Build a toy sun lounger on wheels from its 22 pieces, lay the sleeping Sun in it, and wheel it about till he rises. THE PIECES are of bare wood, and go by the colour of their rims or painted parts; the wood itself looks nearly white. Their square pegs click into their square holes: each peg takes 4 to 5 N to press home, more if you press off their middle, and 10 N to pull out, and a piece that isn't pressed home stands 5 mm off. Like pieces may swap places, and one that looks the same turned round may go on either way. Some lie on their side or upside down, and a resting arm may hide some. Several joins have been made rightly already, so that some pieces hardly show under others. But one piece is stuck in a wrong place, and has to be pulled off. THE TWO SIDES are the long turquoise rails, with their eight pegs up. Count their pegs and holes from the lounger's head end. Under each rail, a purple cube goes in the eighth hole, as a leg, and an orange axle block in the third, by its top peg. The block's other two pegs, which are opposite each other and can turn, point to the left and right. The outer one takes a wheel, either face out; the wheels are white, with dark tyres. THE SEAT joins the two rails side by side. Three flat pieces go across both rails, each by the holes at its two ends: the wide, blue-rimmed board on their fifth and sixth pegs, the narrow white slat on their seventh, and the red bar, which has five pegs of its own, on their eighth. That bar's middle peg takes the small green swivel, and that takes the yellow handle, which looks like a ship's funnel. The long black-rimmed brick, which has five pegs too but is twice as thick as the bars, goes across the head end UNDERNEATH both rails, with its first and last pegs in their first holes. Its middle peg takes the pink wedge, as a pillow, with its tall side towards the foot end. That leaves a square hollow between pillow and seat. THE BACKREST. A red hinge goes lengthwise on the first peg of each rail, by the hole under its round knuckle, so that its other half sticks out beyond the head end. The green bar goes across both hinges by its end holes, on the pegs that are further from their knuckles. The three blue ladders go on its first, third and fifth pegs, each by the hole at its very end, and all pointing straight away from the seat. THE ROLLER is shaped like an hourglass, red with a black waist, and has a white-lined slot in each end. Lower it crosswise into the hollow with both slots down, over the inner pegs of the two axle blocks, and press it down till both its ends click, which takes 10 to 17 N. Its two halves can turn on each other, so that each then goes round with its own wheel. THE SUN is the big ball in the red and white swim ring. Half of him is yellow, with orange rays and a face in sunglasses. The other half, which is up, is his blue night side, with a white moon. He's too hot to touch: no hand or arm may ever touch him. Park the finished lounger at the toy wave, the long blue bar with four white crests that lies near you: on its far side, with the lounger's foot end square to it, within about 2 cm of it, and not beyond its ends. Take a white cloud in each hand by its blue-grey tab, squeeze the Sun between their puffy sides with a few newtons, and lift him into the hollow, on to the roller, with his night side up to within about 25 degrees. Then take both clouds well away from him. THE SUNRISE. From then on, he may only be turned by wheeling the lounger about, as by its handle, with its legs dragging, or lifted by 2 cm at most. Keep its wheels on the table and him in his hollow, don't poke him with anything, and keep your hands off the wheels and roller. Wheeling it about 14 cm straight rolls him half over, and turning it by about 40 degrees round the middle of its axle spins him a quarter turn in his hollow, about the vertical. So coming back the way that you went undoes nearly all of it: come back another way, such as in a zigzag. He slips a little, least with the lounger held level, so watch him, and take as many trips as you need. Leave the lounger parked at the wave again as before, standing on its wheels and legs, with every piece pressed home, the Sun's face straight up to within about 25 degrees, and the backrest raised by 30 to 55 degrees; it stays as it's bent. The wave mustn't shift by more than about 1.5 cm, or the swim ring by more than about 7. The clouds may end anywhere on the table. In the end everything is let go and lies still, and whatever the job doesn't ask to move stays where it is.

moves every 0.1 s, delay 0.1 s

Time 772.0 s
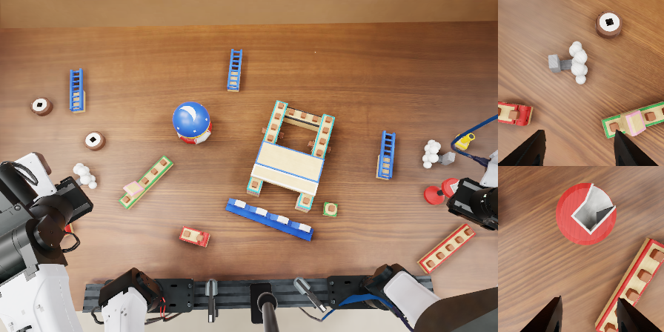C572 R611670283510599514586498449037 L410654290470582548584500554043

R509527465500522503500
R504523473499517503500
R501522478499514503500
R500521480500512503500
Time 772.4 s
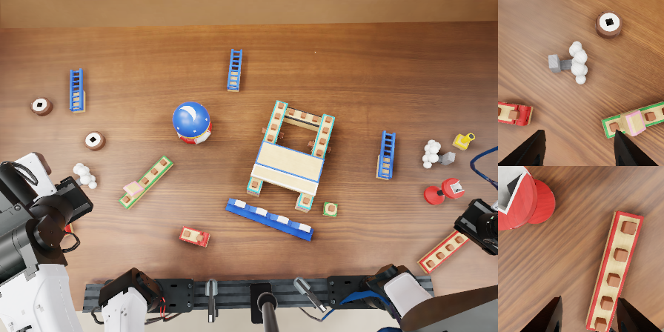C572 R615675274514598512573499431037 L410654290470582548584500554043

R499521480499511503500
R497519483499509503500
R496516488499507503500
R495515489499506503500
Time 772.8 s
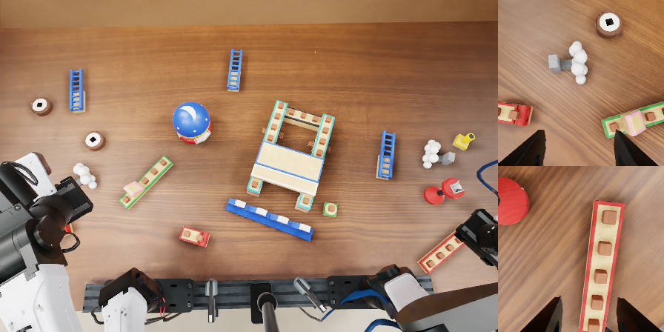C572 R617678269515598511565499424037 L410654290470582548584500554043

R495516490500506502500
R495517489500506502500
R495517488499506503500
R495516489499506503500
